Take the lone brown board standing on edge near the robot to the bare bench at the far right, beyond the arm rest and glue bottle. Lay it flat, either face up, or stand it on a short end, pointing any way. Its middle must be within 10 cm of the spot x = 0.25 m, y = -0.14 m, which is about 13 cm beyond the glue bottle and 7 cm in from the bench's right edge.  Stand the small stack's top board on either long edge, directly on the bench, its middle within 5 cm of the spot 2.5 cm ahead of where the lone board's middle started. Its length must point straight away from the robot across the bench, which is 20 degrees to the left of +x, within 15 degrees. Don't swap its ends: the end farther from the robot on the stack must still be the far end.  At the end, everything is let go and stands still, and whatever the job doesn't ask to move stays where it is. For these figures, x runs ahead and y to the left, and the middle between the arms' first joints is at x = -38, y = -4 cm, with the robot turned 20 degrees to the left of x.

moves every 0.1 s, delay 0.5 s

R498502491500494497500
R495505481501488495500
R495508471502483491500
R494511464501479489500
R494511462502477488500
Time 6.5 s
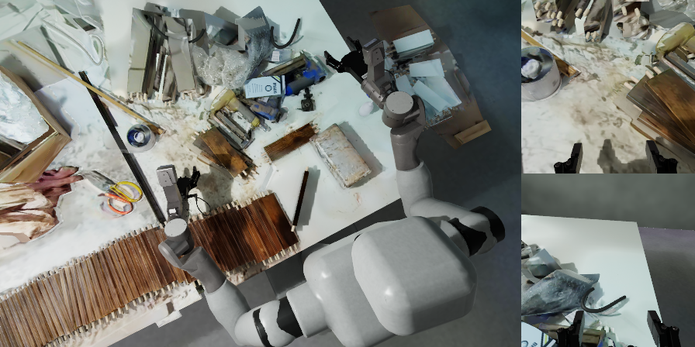C579 R559738388449527582584498554070e625765275 L443779306491561578599496515071e493764191

R494512461502477488500
R494514460502476487500
R493514460502476487500
R494515461502476488500
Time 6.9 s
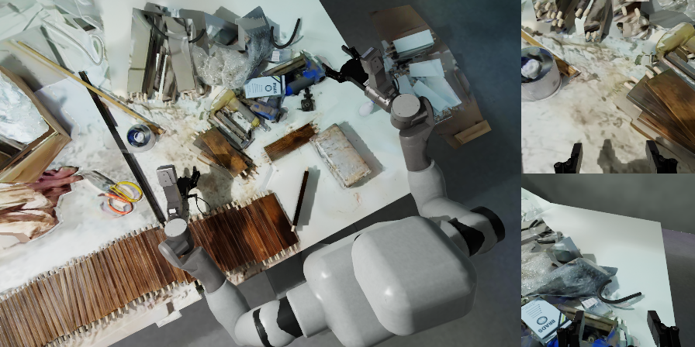C579 R556741377433532567568489572070e637762276 L443779306491561578599496515071e493764191

R493514460502475488500
R494515462502476488500
R493515463503476488500
R493516462503476488500
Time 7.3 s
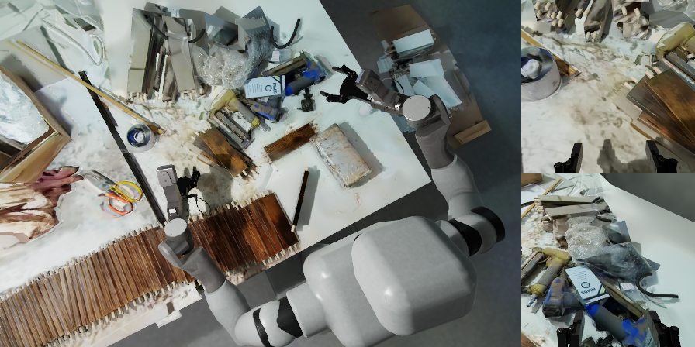C579 R552746360420544542536478591070e653754280 L443779306491561578599496515071e493764191

R493515462502476488500
R493515462502476489500
R492515463503476489500
R492517462502476489472e489480530
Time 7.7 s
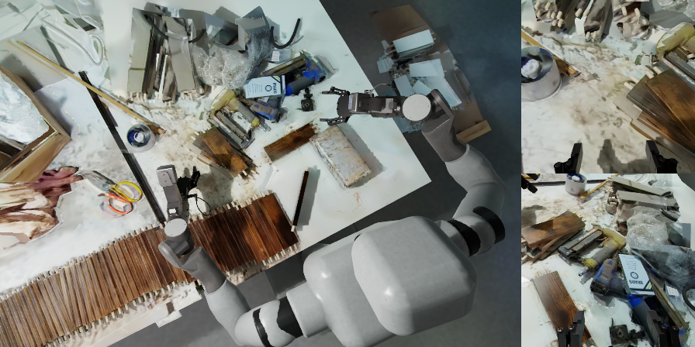C579 R549752342418556513497473596070e661745287 L443779306491561578599496515071e493764191

R490516462502475489472e485480531
R494518464503475488481
R491517463503475489500
R490517462502476490500
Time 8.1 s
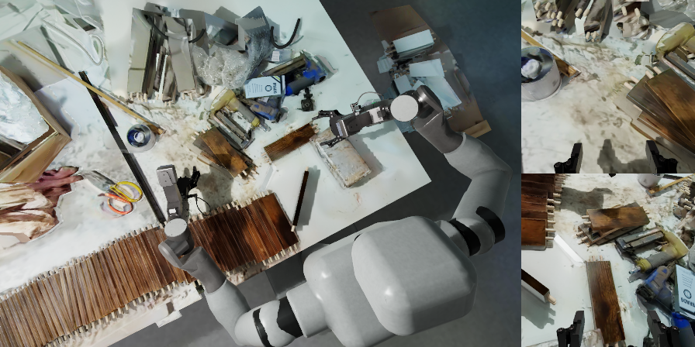C579 R547759328427568490464474589070e660740295 L443779306491561578599496515071e493764191

R491517464502477490500
R493516469502479490500
R494515472503481491500e466471526
R495513477503484492500
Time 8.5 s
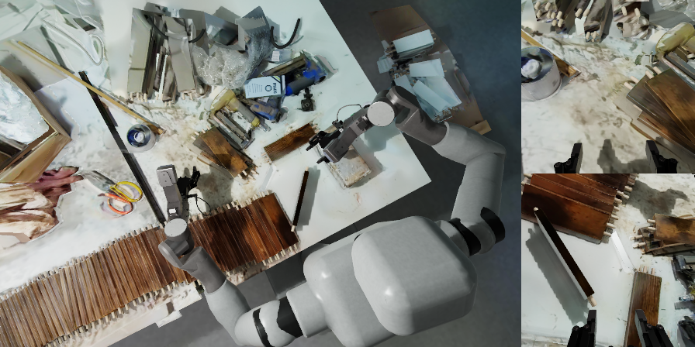C579 R544767311447579469431481570043e653734306 L443779306491561578599496515071e493764191

R496511481502486493500
R496509484501488495500
R497508488501491496500
R498504494501495498500
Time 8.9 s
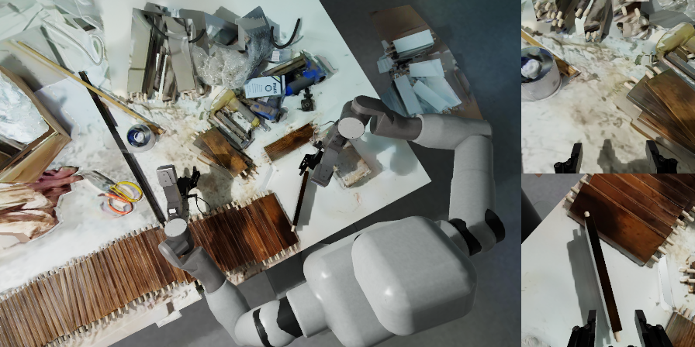C579 R541774296471585457411492544042e640726317 L443779306491561578599496515071e493764191

Re496492503
Re499493502
hold
hold
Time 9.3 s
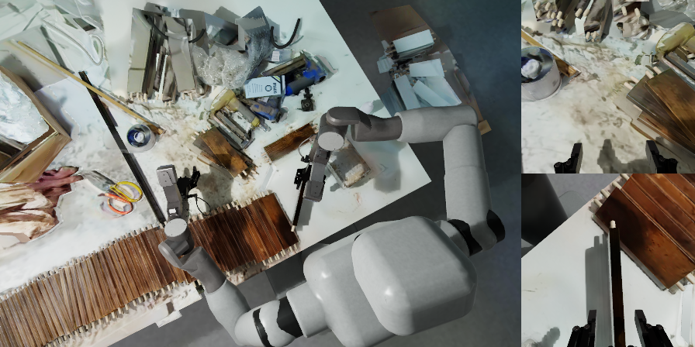C579 R539779287488588455403500525042e629720323 L443779306491561578599496515071e493764191

hold
hold
R497503497
R494507494
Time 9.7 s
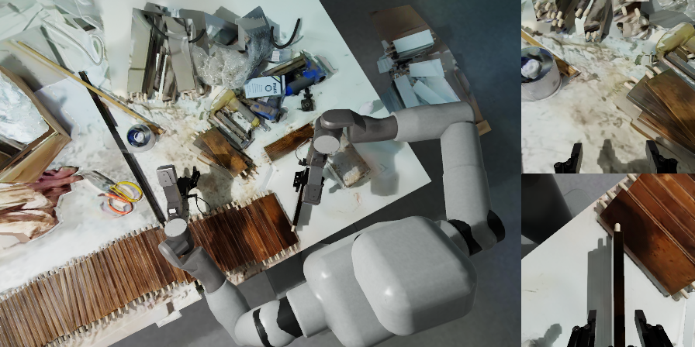C579 R539779287489589455403500524042e627718324 L443779306491561578599496515071e493764191

R495513493
R497517494e493490504
R499517496e494485505
R501515502
R501512501
R501510499
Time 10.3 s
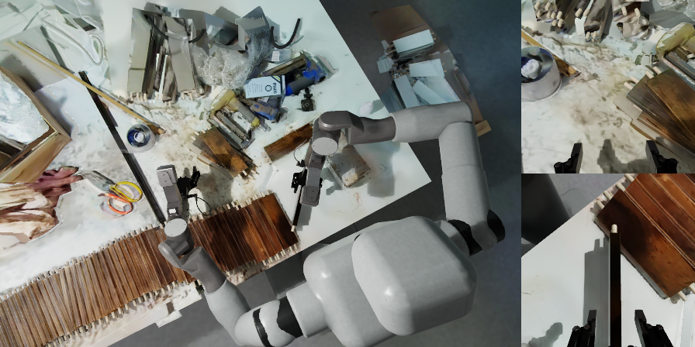C579 R537782286488589455403499524042e625717324 L443779306491561578599496515071e493764191

R501509498e495488503
R500508499e494485504
R501504503501500499460
R500501501500500500460
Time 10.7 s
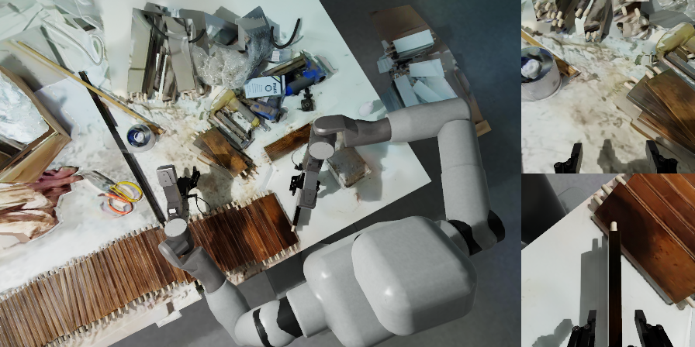C579 R537788285489589455403500524042e623715325 L443779306491561578599496515071e493764191

R500500500500500500471
R500500500500500500487e496488503
R500500500500500500486e496488503
R501501502501499500486
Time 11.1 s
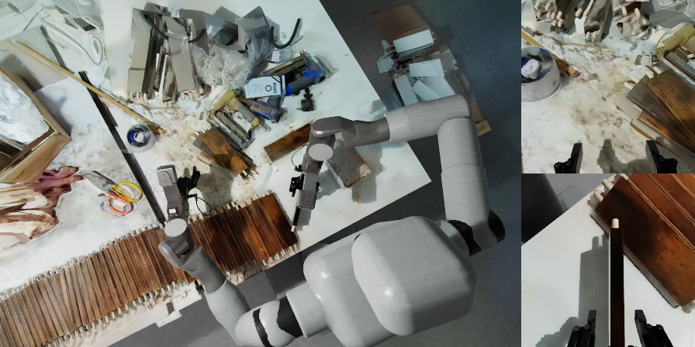C579 R537790285489588455403500524030e622712326 L443779306491561578599496515071e493764191

hold
hold
R500486504501501499490
R500472507501502499490
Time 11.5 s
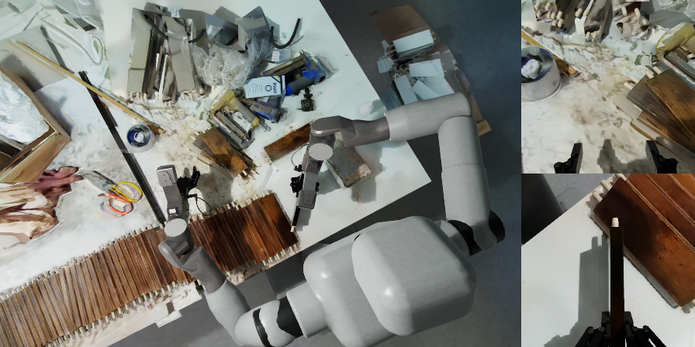C579 R537790284489588454403500524014e622710326 L443779306491561578599496515071e493764191

R499455514500506501490
R502448520500509501490
R508456532500518500490e531470498
R512466540499526499490e539475495
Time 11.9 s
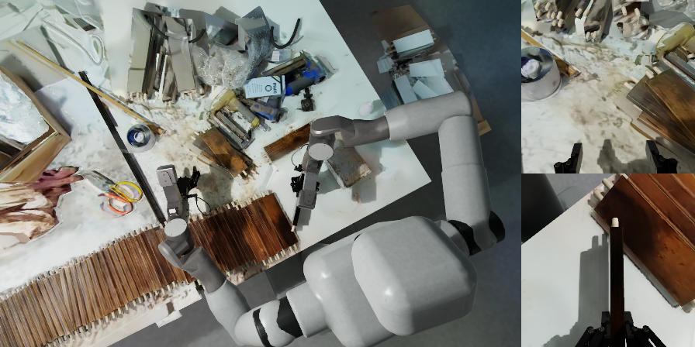C579 R537789285489588455403501524014e622707326 L443779306491561578599496515071e493764191

R518477545499529498490
R517480542498528498490
R517482540497528498490
R516482541498528499490
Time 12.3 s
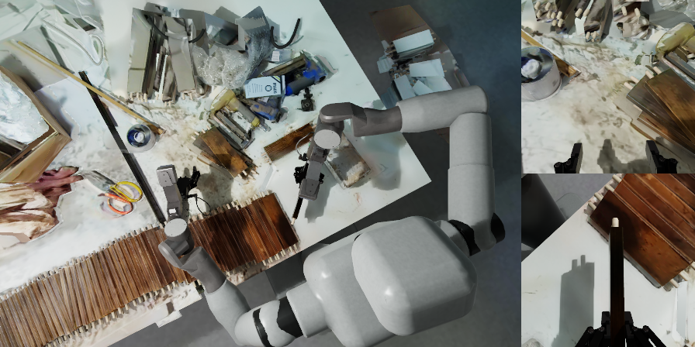C579 R538773290484588455406501535014e628701326 L443779306491561578599496515071e493764191

R518484542497528499490
R518485542496529499490
R518488545496529499490
R518489546495528500490
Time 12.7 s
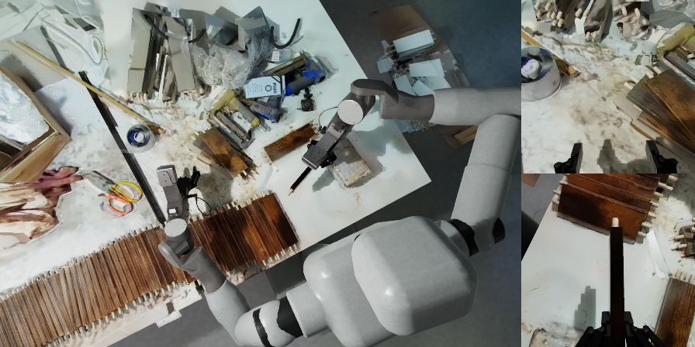C579 R544764307471588462428506569014e643696323 L443779306491561578599496515071e493764191

R519493547493528501490
R520496548492528501490
R521500549492528501490
R521501550491527502490
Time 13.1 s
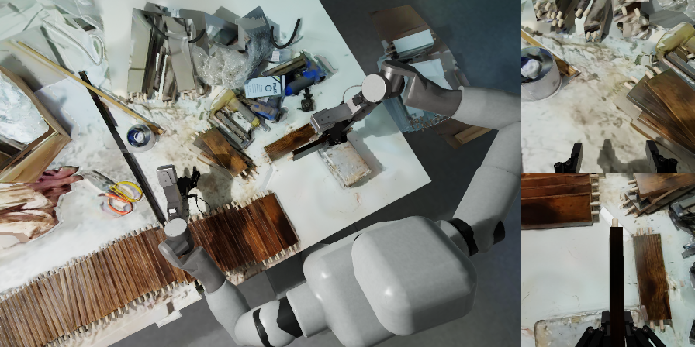C579 R551758324459587472462512592014e655695318 L443779306491561578599496515071e493764191

R522505550490527503490
R522507552490527503490
R522509551489527504490
R521509552489527505490
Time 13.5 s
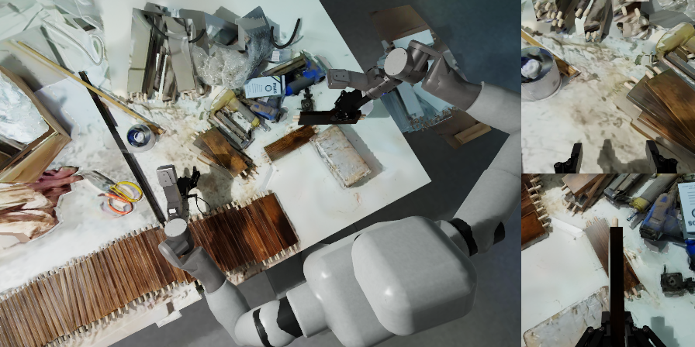C579 R560755346448584484505522597014e661697314 L443779306491561578599496515071e493764191

R521512550488525505490
R520515548488525505490
R517525541488522506490
R514533533489519508490
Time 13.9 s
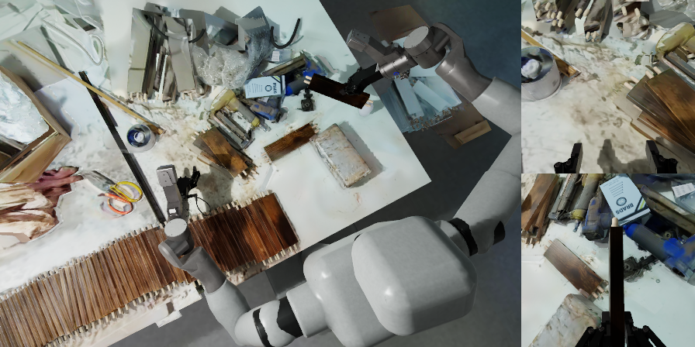C579 R568757368439579495540537584014e662700313 L443779306491561578599496515071e493764191

R509541523490515508490
R506545515491512508490
R502543505492508508490
R502540501494505507490
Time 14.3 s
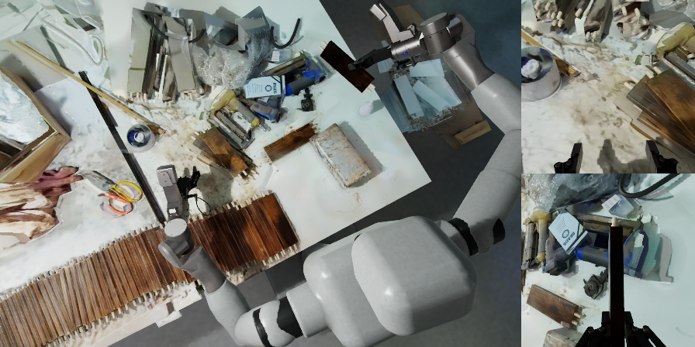C579 R576763387432573505562553558014e659705314 L443779306491561578599496515071e493764191

R501533499495503506490
R500528499496503505490
R500521499497502503490
R500516499497501503490
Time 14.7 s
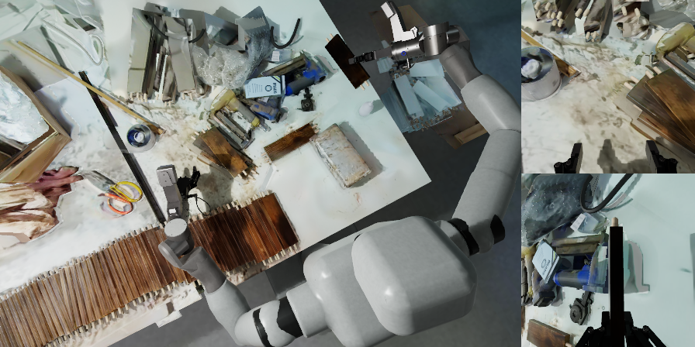C579 R578777395426566509564565541014e655711316 L443779306491561578599496515071e493764191

R499508500
R499504499
hold
hold
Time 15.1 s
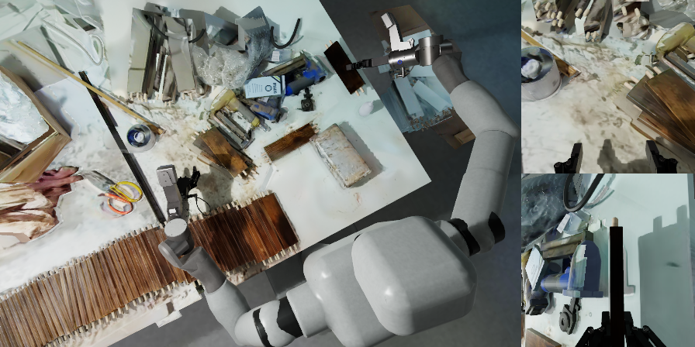C579 R579790395421561509560573534014e650717317 L443779306491561578599496515071e493764191

hold
R500499500500500500514
R501498501500500500511
R503498502500500500520
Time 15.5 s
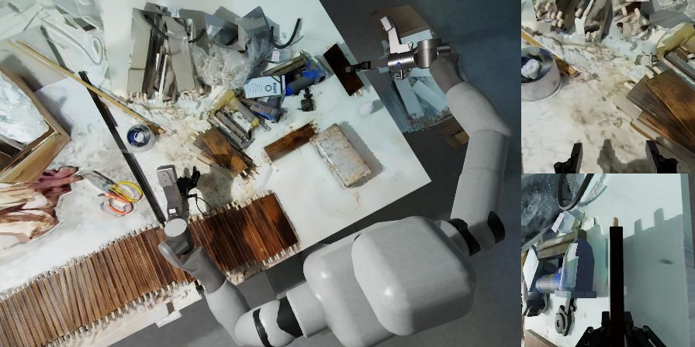C579 R579792395420559508559574532014e647719318 L443779306491561578599496515071e493764191

R505498503500500500512
R506500503500500500519
R506500503500500500513
R510500506500500500508
R512499508
R516495510
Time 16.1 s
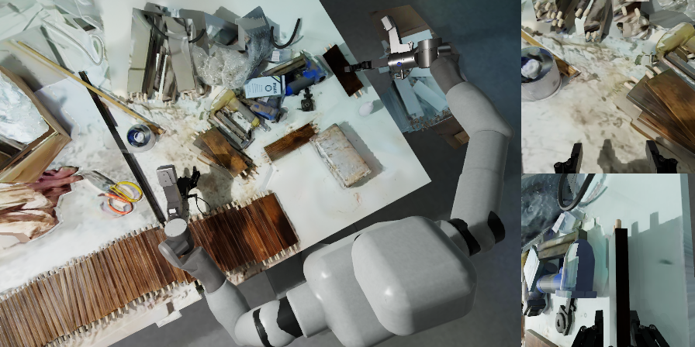C579 R580791396420559509559574532034e647719318 L443779306491561578599496515071e493764191

R518490511
R511479508
R503471503
R499466500
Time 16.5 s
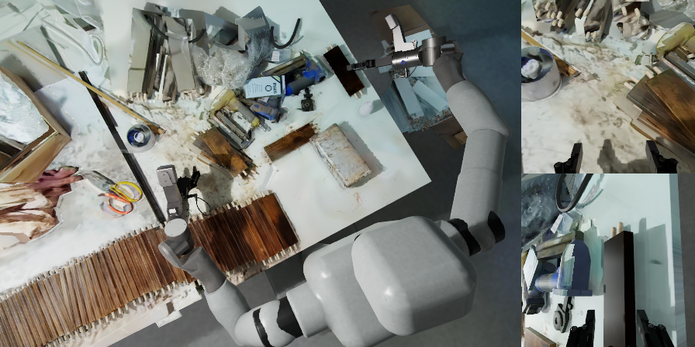C579 R584791398420559509558575533047e645719319 L443779306491561578599496515071e493764191

R499469500
R499482500
R499493500
hold
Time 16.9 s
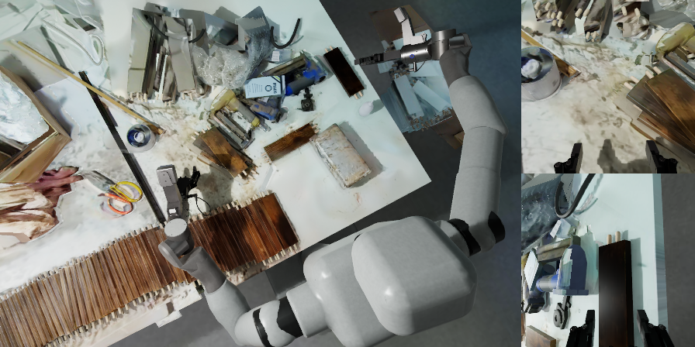C579 R588786400420560509559574532047e644717320 L443779306491561578599496515071e493764191

hold
hold
hold
R496495495504496501495 L503498501499506503500
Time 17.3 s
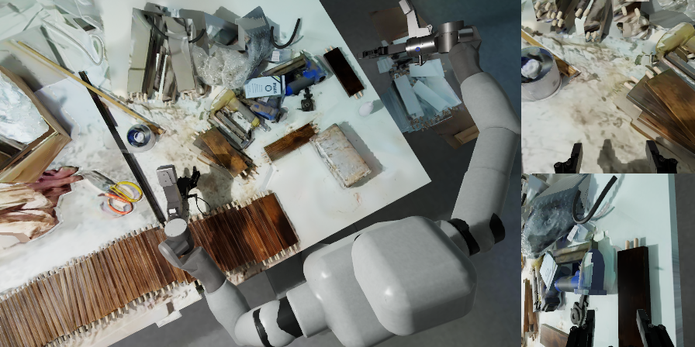C579 R588777400420559509558574533047e650712318 L443779306491561578599496515071e493764191

R492490491508491502495 L506497502497512507500
R487485485512486502500 L509496503495517511500
R484483482515483503500 L512496503494521513500
R481481479516481504500 L512495504494523514500
R481483478517481503500 L511495504494524514500
R481483478517480504500 L512495504494524514500
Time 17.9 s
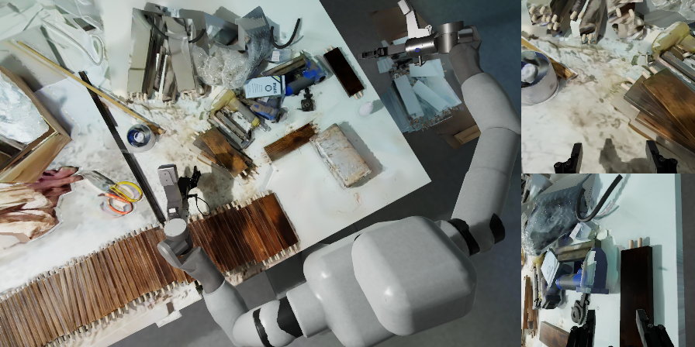C579 R586775398418557507555573540043e652712318 L444778306495562578600501506071e488762189

R481484478517480504500 L511495504494523515500
R481487478517480503500 L511496505494524515500
R480486477517480503500 L511497505494524514500
R480488477517480503500 L510497505494523514500
